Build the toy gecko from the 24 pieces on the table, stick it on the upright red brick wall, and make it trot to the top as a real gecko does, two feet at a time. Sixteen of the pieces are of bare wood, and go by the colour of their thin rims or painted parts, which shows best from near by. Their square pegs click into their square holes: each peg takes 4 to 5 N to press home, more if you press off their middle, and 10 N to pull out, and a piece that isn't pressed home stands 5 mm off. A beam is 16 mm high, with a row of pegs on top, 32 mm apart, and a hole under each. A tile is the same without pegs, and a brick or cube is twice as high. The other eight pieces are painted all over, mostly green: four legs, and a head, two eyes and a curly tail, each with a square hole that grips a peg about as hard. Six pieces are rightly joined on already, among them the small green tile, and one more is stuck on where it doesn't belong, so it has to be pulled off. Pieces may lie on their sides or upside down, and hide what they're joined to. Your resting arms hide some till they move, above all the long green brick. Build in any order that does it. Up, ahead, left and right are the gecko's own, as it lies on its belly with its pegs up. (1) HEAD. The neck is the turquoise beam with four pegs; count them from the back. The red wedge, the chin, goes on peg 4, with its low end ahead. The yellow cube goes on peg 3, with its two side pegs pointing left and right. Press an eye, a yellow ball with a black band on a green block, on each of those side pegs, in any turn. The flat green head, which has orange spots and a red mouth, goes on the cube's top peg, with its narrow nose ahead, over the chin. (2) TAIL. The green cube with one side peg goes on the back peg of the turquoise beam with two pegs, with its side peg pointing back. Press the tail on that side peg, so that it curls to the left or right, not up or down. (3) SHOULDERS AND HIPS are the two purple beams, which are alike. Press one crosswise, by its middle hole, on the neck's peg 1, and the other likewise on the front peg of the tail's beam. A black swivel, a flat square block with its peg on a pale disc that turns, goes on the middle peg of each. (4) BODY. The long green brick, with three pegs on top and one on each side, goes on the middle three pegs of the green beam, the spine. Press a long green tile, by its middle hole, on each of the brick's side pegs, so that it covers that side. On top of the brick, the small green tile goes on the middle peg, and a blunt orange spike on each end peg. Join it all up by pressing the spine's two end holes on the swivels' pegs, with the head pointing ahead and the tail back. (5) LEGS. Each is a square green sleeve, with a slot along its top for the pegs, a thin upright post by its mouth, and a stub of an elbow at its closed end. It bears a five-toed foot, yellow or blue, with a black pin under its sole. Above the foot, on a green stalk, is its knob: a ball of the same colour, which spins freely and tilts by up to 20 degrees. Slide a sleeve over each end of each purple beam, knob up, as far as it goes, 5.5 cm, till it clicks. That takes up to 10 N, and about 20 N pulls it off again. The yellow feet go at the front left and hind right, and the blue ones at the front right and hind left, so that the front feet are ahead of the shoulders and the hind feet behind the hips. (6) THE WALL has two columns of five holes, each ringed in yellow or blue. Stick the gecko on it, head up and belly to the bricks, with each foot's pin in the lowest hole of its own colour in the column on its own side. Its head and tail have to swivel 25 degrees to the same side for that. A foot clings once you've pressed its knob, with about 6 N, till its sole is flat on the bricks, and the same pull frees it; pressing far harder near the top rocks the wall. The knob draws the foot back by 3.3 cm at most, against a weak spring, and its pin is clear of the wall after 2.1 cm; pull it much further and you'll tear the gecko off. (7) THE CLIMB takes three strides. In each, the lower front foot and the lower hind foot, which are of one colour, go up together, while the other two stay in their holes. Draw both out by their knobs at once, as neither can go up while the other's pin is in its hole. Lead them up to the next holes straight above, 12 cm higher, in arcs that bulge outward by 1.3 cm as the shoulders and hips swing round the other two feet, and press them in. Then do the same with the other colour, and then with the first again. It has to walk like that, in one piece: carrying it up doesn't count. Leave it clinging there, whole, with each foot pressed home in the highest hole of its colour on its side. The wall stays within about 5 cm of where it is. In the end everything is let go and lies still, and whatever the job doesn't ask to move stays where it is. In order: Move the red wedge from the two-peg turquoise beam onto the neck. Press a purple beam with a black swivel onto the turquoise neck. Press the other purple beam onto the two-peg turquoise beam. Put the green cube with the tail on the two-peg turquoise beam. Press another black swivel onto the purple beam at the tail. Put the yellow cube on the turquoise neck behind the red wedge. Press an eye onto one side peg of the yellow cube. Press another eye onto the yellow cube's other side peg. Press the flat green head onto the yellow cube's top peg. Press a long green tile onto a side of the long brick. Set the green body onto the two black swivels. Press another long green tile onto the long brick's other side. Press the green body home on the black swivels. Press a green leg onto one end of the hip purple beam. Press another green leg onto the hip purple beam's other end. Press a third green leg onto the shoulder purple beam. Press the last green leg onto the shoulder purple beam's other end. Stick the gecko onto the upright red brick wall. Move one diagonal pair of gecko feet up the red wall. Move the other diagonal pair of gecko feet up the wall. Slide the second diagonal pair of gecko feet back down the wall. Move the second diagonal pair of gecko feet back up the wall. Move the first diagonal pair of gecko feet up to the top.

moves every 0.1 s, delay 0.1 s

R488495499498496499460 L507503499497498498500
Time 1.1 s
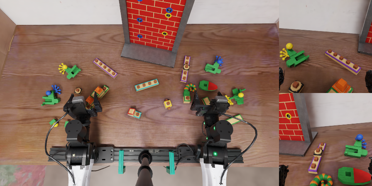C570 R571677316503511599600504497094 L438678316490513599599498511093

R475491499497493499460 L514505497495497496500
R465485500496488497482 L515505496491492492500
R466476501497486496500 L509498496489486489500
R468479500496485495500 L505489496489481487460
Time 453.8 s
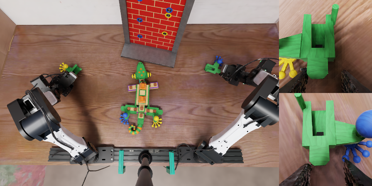C570 R609712360454564561532448579038 L404714352515562577570549448037

R492505501 L494497505
R492505501 L496498503
R493504501 L498499501
R494503500
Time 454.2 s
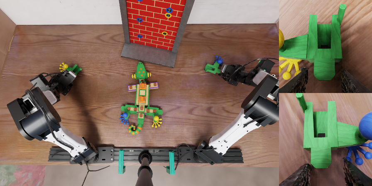C570 R608713360454565561532449579038 L403714353514561578570550449037

R494502500
R495503500
R494502500
R494502500
R495503500
R494503500
R495502500
R494502500
R494502500
R494503500 L500499501
R492504500497500501500 L500498502
R491504500497500501500 L501498503
R491505499497499501500 L501498503501500500500
R492505498497500502500 L502498503
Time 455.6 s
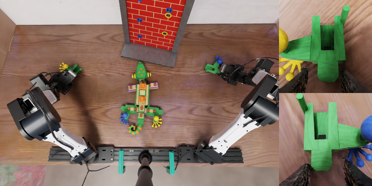C570 R608713360454565560532449580038 L402713353513561578570551449037

R492505498496500501500 L501498503501500500500
R492505498497500501500 L501499502
R493504498497500501500
R494503498
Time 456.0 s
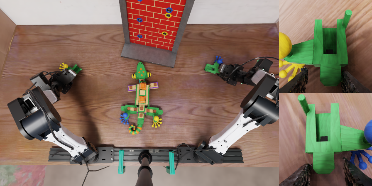C570 R607714360454566559532450581038 L402712354513560579569551450037

R494502499
R494502499
R494502499
R494502499
R494502499
R495502499
R496502498
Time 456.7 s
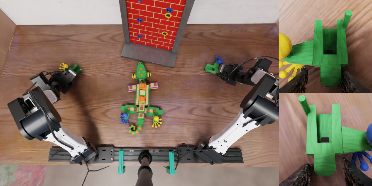C570 R607714360454567559532451581038 L403712354513560579569551450037

R496502498
R496502498
R496502498
R496502499
R496501499
R497501499
R497501499
R497501499
R497501499
R497501499
R497501499
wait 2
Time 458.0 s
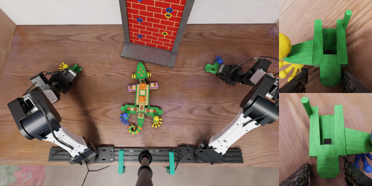C570 R606715359453567558532452582038 L403712354513560579569551450037

hold
R499499500500499501474 L500500500500500500474
R499499500500499501474 L500500500500500500474
R500499501501500500488 L500500500500500500487
R501499502501500500491 L501500500500500500490
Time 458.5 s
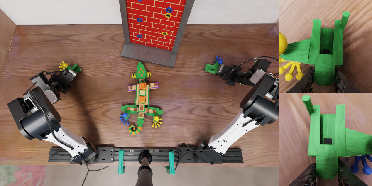C570 R605715359453567557532453582023 L403713354513560579570551450022

R500499501501500500491 L500500500500500500490
R500499501501500500491 L500500500500500500490
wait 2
R500481501 L500484499
R500463501 L500468499
R486450498497495500490 L507458497499504499490
R477439501497491497490 L511450499500508500490
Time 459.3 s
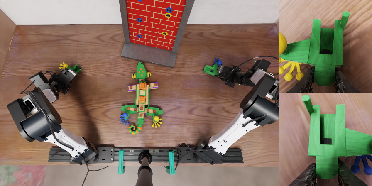C570 R603713356449568553535460585023 L404711353515564576571546447022

R470445504500488494490 L518455499501512500490
R468458504502488493490 L525463498502515500490
R468469500500489495490 L529470495501516500490
R479476501501492495490 L523475497503513500490
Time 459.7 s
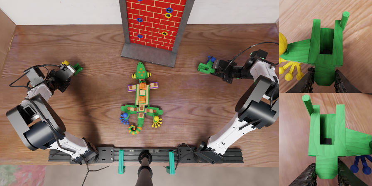C570 R590702353443572539526470592022 L409703350524569569569538438022

R479477501501492495490 L524474497504513501490
R475476499501492496490 L528476494502514499490
R467476498500491496490 L534476492501515498490
R475477501502493497490 L526476497503513500490
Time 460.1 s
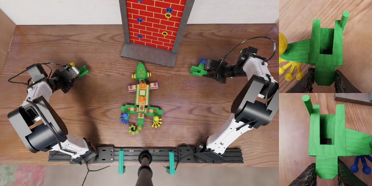C570 R578700350440575527515478596022 L419700347536572560562530427022

R474481498500494498490 L527478496503513499490
R471485495498494498490 L530479494502513498490
R464486493497493499490 L536481491501515497490
R472486495498495499490 L528480495504512498490
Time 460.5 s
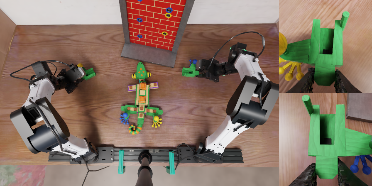C570 R569699348438576519508482598022 L427699344543574552555524420022

R472490493497495500490 L527481495504512498490
R470494491495494500490 L530483492502513497490
R462496489494492500490 L537485490500514496490
R471496492496494500490 L528485494503512497490
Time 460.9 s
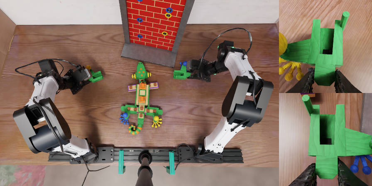C570 R557698345437577509500489599022 L436699341551575543546518413022

R474503493494494500490 L530487493502512496490
R475510493492493501490 L535488490500514495490
R475514494492493501490 L536490490500514494490
R483518500496496500490 L537494491499515493490
